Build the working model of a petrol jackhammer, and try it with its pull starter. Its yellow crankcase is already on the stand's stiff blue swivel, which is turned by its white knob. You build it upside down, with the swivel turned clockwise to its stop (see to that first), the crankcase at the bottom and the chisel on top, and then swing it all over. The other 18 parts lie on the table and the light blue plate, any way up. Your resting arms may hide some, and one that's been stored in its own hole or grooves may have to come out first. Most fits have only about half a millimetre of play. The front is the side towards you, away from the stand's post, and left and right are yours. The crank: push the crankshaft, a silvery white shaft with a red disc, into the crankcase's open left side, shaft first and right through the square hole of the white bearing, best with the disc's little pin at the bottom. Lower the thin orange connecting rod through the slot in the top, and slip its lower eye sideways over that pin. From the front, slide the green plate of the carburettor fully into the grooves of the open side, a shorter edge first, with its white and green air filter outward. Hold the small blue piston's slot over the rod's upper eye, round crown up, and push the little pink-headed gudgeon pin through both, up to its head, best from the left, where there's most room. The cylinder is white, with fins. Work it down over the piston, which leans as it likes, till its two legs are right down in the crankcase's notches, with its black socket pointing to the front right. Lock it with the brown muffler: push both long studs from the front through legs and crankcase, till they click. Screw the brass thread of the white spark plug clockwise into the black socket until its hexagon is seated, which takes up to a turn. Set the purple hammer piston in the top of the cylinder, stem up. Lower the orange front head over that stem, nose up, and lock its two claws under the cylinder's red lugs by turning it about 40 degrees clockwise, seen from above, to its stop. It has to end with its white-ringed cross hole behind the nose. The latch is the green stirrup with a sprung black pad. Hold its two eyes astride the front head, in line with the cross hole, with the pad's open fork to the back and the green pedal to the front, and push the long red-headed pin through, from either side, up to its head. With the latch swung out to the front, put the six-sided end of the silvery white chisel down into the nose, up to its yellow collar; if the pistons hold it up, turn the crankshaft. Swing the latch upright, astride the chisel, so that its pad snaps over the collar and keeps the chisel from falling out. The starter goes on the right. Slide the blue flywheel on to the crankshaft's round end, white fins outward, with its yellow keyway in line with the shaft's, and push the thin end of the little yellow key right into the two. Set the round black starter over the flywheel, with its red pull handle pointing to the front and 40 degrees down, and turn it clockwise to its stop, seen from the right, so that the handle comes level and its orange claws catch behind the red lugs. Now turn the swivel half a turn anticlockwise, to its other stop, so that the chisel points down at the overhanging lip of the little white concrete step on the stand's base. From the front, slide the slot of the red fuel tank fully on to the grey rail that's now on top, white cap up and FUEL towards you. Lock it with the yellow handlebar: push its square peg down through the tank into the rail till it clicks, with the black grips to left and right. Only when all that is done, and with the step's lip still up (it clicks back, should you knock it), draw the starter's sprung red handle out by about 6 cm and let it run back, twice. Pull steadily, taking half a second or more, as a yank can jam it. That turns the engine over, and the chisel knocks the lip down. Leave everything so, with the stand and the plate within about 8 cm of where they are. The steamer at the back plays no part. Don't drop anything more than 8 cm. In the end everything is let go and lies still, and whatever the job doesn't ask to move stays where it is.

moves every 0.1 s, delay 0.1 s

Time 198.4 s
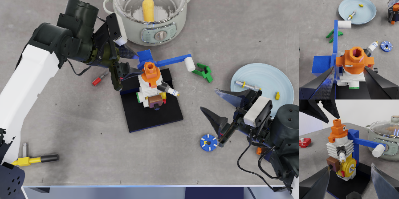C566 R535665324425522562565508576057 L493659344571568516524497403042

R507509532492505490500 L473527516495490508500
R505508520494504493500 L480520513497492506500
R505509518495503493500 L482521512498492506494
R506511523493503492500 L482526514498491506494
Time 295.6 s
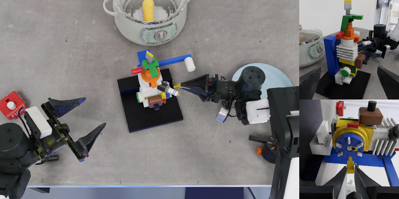C566 R521695348401504513496400496009 L468664316578513561562498422080

R499495499503499501491
R499495499
R499495499
R499496499
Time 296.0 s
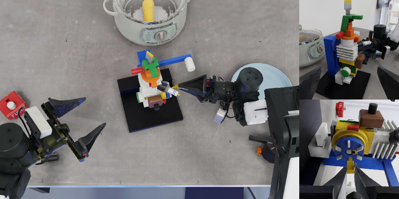C566 R521695348401503513496400494009 L468664316578513561562498422080

R499496500
R499497500
hold
hold
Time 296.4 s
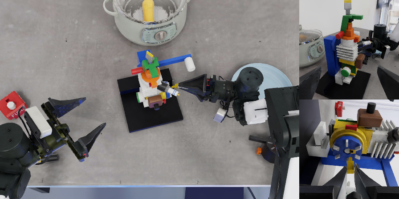C566 R521694348401503513496400493009 L468664316578513561562498422080

hold
R497499498
R494499497500501500491
R494500497
R497501499
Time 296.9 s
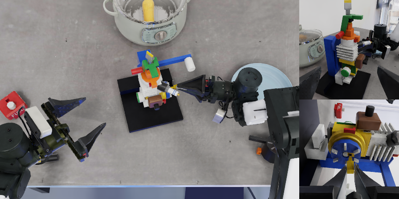C566 R519693347401503512497400493009 L468664316578513561562498422080

hold
hold
hold
R499501501500502501491
R499501502500503501491
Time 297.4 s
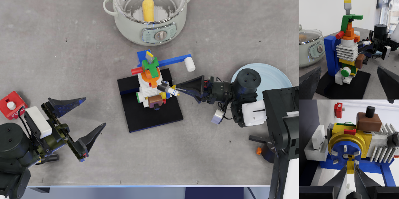C566 R519693347401502513497400493009 L468664316578513561562498422080

R499501501
hold
hold
hold
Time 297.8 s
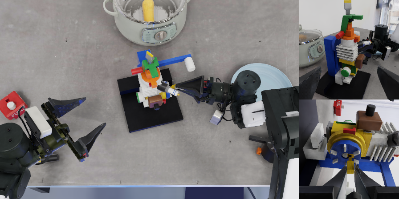C566 R519694347401502515497400493009 L468664316578513561562498422080

R500502500
R500503500498500500491
R498502500
R497501499
R497501499
R497501499
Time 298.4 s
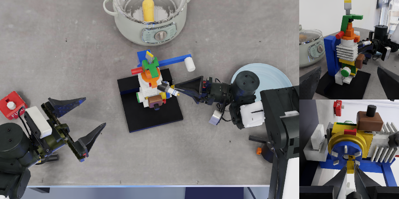C566 R518694347401502515497400494009 L468664316578513561562498422080

R498500500
hold
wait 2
R496501499
R493501499
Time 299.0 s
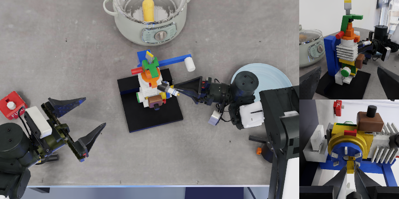C566 R517694347401502515497400494009 L468664316578513561562498422080

R492501498
R493501498
R498501499
hold
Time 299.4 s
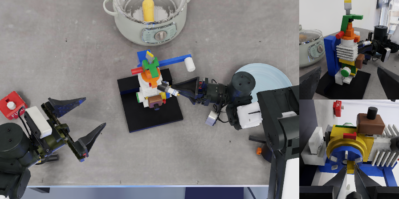C566 R516694347401502515497400494009 L468664316578513561562498422080

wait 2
R500501500
hold
R500500500500500500521
R500500500500500500521
R500500500500500500516
R503499501
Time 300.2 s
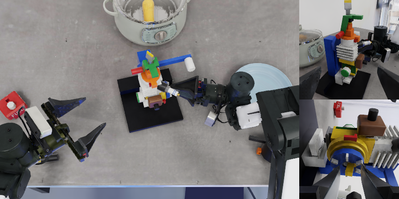C566 R515694346401502515497400495029 L468664316578513561562498422080

R503499501
R502499501
hold
hold
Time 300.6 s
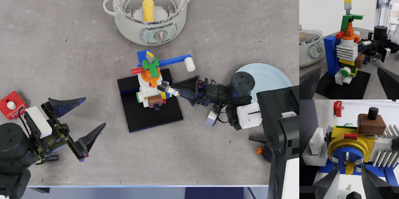C566 R515694346401502515497400495029 L468664316578513561562498422080

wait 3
R516499501497502500500
R531498501494503500500
R535495513482510501500
R529493522471515503500
R525493528464520504519
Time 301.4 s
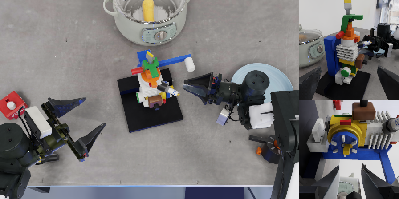C566 R527692351404505526498401512029 L468664316578513561562498422080

R525496528462521504519
R526499525462522505511
R527501521463523506500
R529503516464523506500
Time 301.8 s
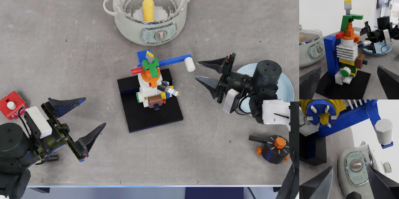C566 R535690359412515545510413548047 L468664316578513561562498422080

R530503512465524506500
R531504506465525506500
R532504502465525507500
R533505496467526507500
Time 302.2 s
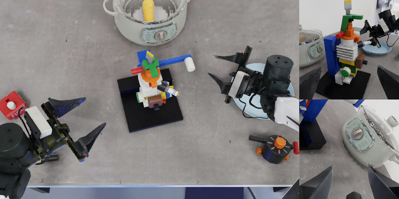C566 R547690363427533560533440573047 L468664316578513561562498422080

R534506491467527507500
R534505484468528506500
R534505479469529506500
R533504472470529505500
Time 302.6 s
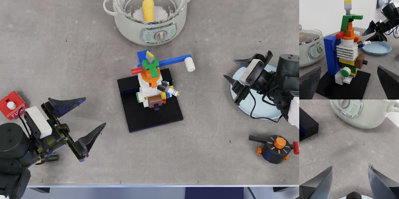C566 R560692359447554565562473573047 L468664316578513561562498422080

R533503468471530504500
R532502461472531503500
R532501456473531503500
R530499450474532502500
